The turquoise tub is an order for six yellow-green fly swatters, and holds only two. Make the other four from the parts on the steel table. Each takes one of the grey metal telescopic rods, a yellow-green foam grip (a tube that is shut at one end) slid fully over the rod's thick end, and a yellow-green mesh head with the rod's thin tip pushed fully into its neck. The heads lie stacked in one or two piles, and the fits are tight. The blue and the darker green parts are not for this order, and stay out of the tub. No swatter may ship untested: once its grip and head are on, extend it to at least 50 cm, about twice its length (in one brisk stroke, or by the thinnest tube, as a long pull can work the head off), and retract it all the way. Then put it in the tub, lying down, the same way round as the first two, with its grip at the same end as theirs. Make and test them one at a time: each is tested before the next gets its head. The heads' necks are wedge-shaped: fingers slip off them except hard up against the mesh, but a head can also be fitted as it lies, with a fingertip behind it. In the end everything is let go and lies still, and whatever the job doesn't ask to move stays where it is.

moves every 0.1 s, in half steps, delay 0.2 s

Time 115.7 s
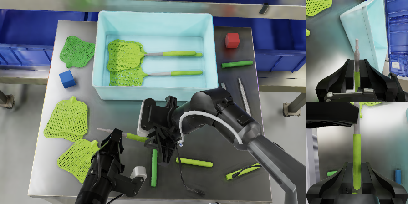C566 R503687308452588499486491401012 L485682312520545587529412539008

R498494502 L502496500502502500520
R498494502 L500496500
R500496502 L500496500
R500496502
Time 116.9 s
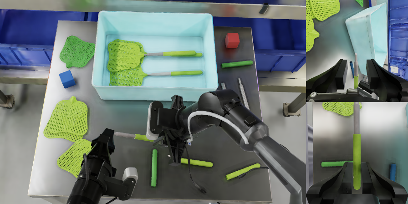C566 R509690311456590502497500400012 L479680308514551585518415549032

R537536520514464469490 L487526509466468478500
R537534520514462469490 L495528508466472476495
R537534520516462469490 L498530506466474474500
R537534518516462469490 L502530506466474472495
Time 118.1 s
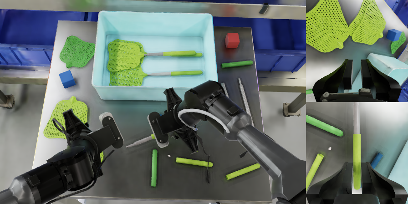C566 R518698319480598508537515408012 L465691313493586551453452574013

R508506495 L525518516473474462500
R506504496 L525516518475472462500
R504502496 L521516519475472462500
R504502496 L519516521475470462495
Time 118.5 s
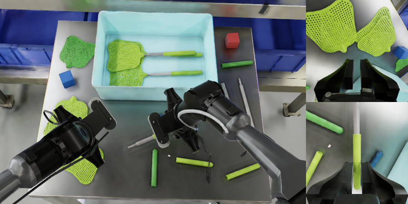C566 R519699319482598509538515409012 L463694315496593536437469572011

R502502496 L519516521475468462495
R502502496 L525516518484476467493
L529514516494486472500
L531512516501492478500
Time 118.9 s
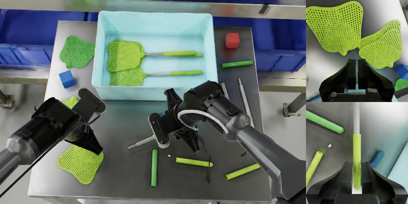C566 R519699319483598508538514409012 L461698316502598520422488562001

L533512518505494480500
L533514518505494480500
L531514520505494480500
L531512520507494480500
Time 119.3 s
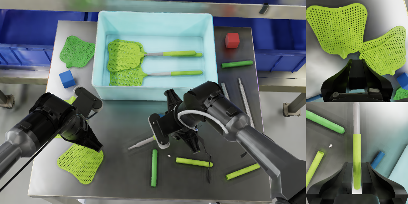C566 R519699319483598508538514409012 L461701316504599515420494559000

L531506518507494482500
L531502518509496481500
L531498518509496481500
L531496518509496481500
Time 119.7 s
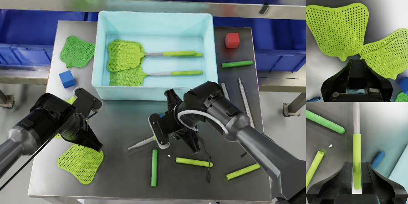C566 R519699319483598508538514409012 L461703316504599514419495558000

L533496518509496481500
L531496516509496483500
L527496516509496485500
L519494513507498489500
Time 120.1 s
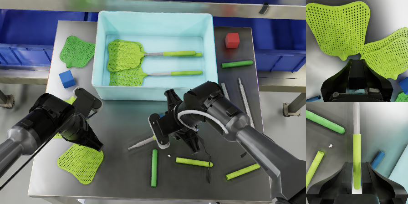C566 R519699319483598508538514409012 L462703316507599514418497558000

L513494509506500494500
L506496506
L502496504
hold
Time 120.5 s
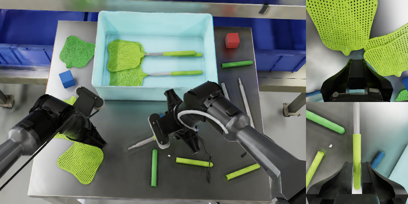C566 R519699319483598508538514409012 L464703318511598517418500557000

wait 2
L507514508
L511532517
L507538510
L500540498
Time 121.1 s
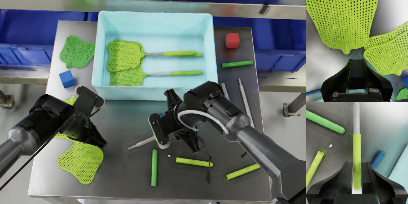C566 R519699319483598508538514409012 L465704319512598518418499557000

L503526480498510500500
L512516467498522500500
L522508462498534500500
L531502460500542500500
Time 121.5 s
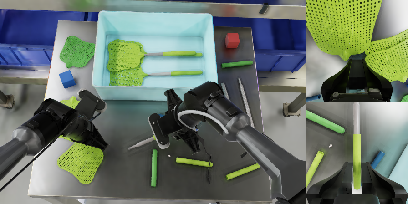C566 R519699319483598508538514409012 L465709317512598517420500560000

L533500460502546500500
L531500458500546500500
L527500456500546500500
L525500454500546500500
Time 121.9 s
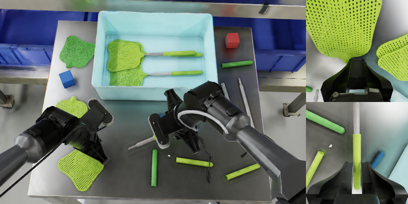C566 R519699319483598508538514409012 L469710312516598514434500575000

L518502465498532500500
L510502477498518500500
L507488485498506498514
L507472485500502496507
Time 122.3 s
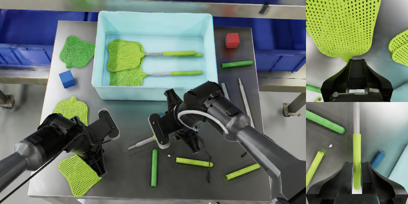C566 R519699319483598508538514409012 L472709307519597512452499588000

L490468469505502486517
L475472458508502477512
L475486462507502480509
R492502499500498500490 L478490471507500482518
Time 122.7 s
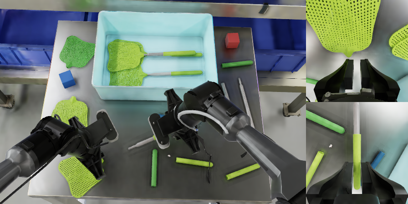C566 R519699319483598508538514409012 L471704303525596515453498588019

R486502497 L482490477507500482517
R482502495498496502490 L482492477507500483509
R482504497 L487494481505500486500
R484504501 L493496486503498488500
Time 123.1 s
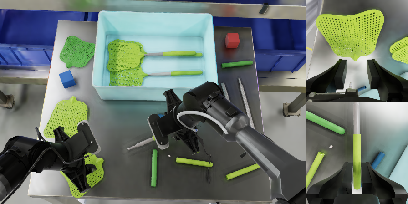C566 R518699318483598508539514409012 L466702299535592520454498589036

R482504499 L495500490501498490510
R480504499500496502490 L495504490501498490510
R478506497 L495506488501498490505
R476506500 L495506488501498488500
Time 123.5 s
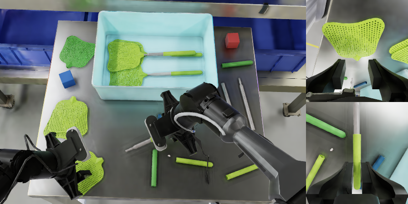C566 R517699317482598507540514409012 L464701296539589523454497589045

R478506499498498502490 L495506490499498490500
R482504503 L500506496497498492500
R488504503 L506506498496498494500
R490502505 L508506497494498494500
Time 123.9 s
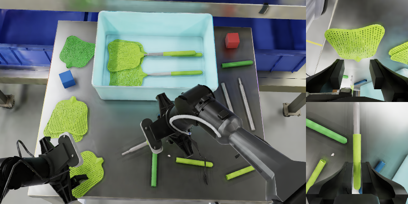C566 R514700316482598507542514410012 L462701295542587526454496589045

R490502505 L508506497494498496500
R490502505 L508504497494498496500
R490502503 L508504497494498496500
R492502503 L506504500494498496500
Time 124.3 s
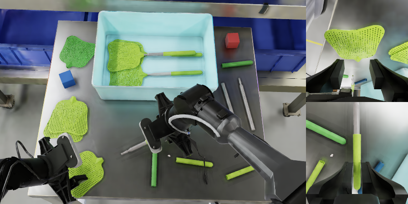C566 R514700316482598507542514410012 L462701295543586526454496589045

R496502500 L504506498494498498500
L502504498
hold
hold
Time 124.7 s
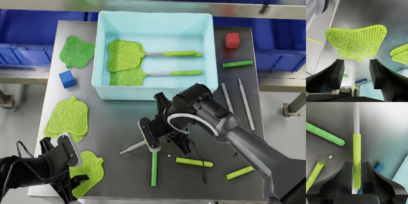C566 R513700317482598506541513410012 L463702295544586525453499588045

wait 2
L498518504500492500500
L497536510500482500500
L495542508500482500500
L496538500498490500500
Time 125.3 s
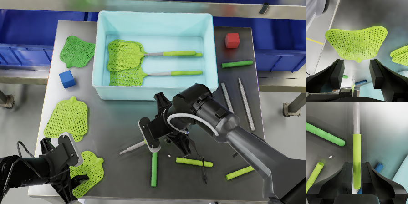C566 R513700317482598506541513410012 L462703295544587525451499587045

L495530486496498502500
L492530476492504505500
R486506505500494500490 L490530469490504507500
R473512510500488500490 L487536461486506507500
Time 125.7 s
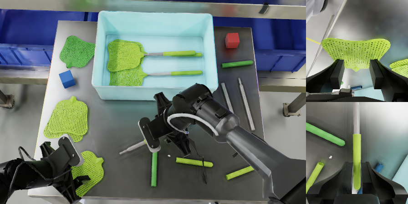C566 R513700317482598506541513410012 L462708295542587526446501584045

R463516515502484500490 L485542455485506509500
R463514515502484500490 L485546449483508509500
R469510514502486500490 L482548445481506509500
R477504514502490502490 L482548445481506509500
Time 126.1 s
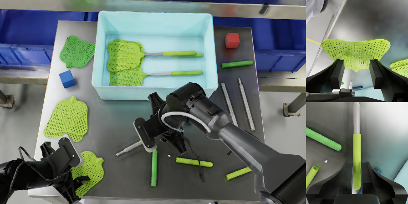C566 R509703318482598504547513413012 L462708295542587526446501584045

R481502511502492502490 L482550441481508509500
R483500511502492502490 L482554437479508509500
R483500509502492502490 L479556433477508512500
R483500509502492502490 L479560429475508512500
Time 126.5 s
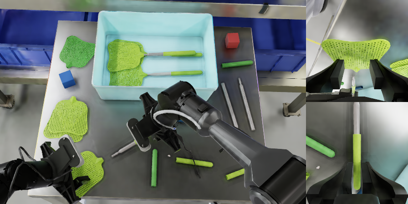C566 R506705319482598504551513415012 L462708295542587526447501585045

R481500509502492502490 L477562427473508512500
R485496509502494502490 L477562427475508512500
R488494507 L477562427475508512500
R494492504 L477562429475508512500
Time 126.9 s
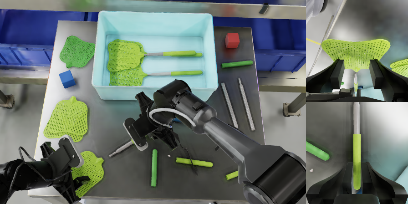C566 R504706320481598503554513417012 L462708295542587526447500585045

R496490502 L477560429475508512500
R496490502 L477560429475508512500
R496490502 L477560429475508512500
R498490502 L477560429475508512500
R500494500 L477560429475508512500
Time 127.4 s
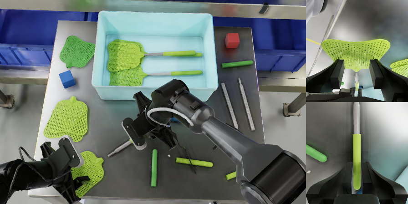C566 R503706321481598504554514417012 L462708295542587526447500585045

R500494500 L477560429475508512500
R500496500 L477560429475508512500
R500496500 L477560429475508512500
R500496500 L477562429475508512500
L477562429475508512500
L477560429475508512500
L477560429475508512500
L477560429475508512500
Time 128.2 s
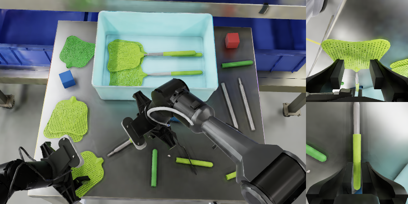C566 R503706321481598504555514418012 L462708295542587526447500585045

L477560429475508512500
L477560429475508512500
R496502498 L477560429475508512500
R490502495498498500490 L477560429475508512500
R490502495 L477562429475508512500
R488504495 L477562429475508512500
R487508493 L477560429475508512500
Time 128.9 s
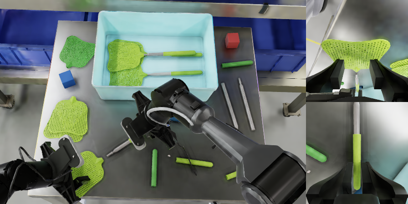C566 R502705321480598504555514418012 L462708295542587526447500585045

R490510495 L477560429475508512500
R494510496 L477560429475508512500
R498510500 L477560429475508512500
R500510502 L477560429475508512500
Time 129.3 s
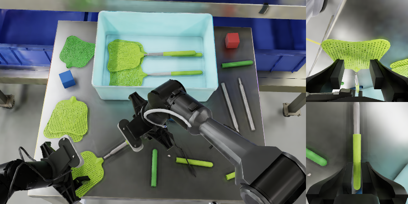C566 R500705319480598504557515419012 L462708295542587526447500585045

R500512502 L477560429475508512500
R500512502 L477560429475508512500
R502508502 L477562429475508512500
R500504502 L477562429475508512500
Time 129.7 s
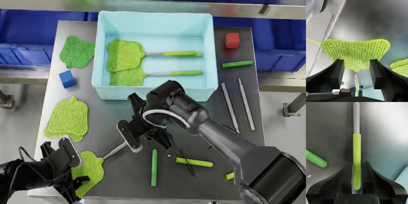C566 R499705319480598503557514419012 L462708295542587526447500585045

L477560429475508512500
L477560429475508512500
L477560429475508512500
L477560429475508512500
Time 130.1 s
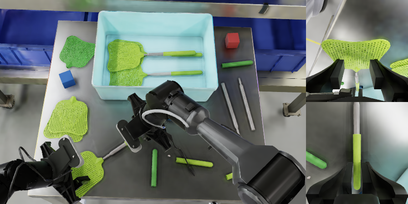C566 R499706319480598503556514418012 L462708295542587526447500585045

R500502500 L477560429475508512500
R498504500 L477560429475508512500
R498504500 L477562429475508512500
L477562429475508512500
L477560429475508512500
L477560429475508512500
L477560429473508512500
L477560429475508512500
L477562427475508512500
L477562427473508512500
L477560429475508512500
L477560429475508512500
L477562429473508512500
L477562429475508512500
L477562427475508512500
L477562427473508512500
L477560429473508512500
L477560429475508512500
L477562427473508512500
L477562427473508512500
L477562429475508512500
R500502502 L477562429475508512500
L477562429475508512500
L477560427473508512500
L477560427473508512500
L477562429473506512500
L477562427475508512500
L477562427475508512500
L477562429475508512500
L477560429475508512500
R496498498 L477560429475508512500
R494498498 L477560429473508512500
R492498499 L477560429475508512500
R492498499 L477560429475508512500
R492498499 L477562427473506512500
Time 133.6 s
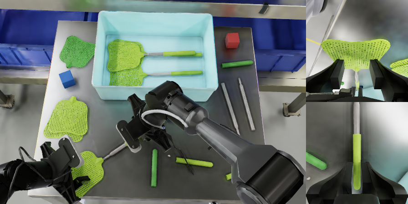C566 R499707319481598502556513418012 L462708295542587526447500585045

R492498499 L477560429475506512500
R494498498 L477562429475508512500
R494498498 L477562429475508512500
R494498498 L477560429475508512500
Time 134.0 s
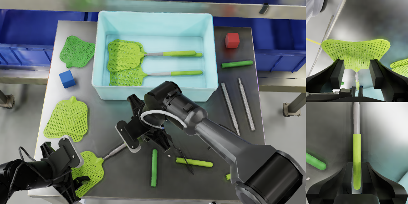C566 R499707319481598503556513418012 L462708295542587526447500585045

R494498498 L477560429473508512500
R494498498 L477560429473508512500
R494498498 L477562427473506512500
R496498496 L477562427473506512500
R496498496 L477562429473508512500
R496498496 L477562429475508512500
R496498498 L477562427475508512500
L477562427473508512500
L477560429473508512500
L477560429473506512500
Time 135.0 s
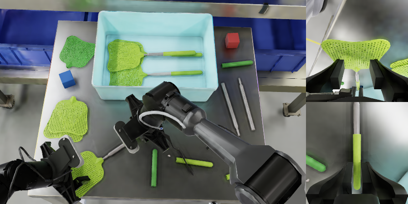C566 R498707319481598503556513418012 L462708295542587526447500585045

L477562427473506512500
L477562427473508512500
R498500496 L477560431475508512500
R491498491498500502490 L477558433477506512500
R487498487498500504490 L480558435477506512500
R483498485496500504490 L480556435477504510500
R479498479496500506490 L480556437477506510500
R474496478496500506490 L482554439479504509500
R470496472495500508490 L482554441479504509500
R464496470495498508490 L482552443481504509500
R460494467495498508490 L484550445481504509500
R455494463495498510490 L484550447480502507500
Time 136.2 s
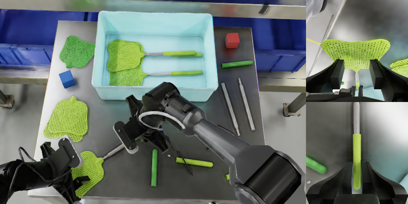C566 R498707318481598502555512417012 L462708295542587527447500585045

R453494459493496511490 L484548447482502507500
R449492457493496513490 L485548449482502507500
R449492457493496513490 L485548449482502507500
R445492454493496513490 L487546451482504507500
